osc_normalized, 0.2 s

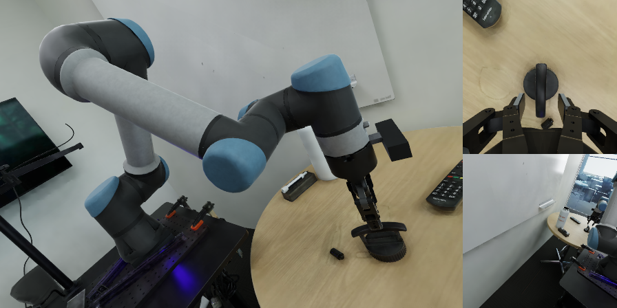R 592 285 103, 0 0 -100, 40 -91 0, 43. Camera 771 -50 455, -79 54 -31, 61 63 -48

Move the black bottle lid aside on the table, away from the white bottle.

[-0.002, 0.004, -0.075, 0.000, 0.000, 0.000, -0.01]
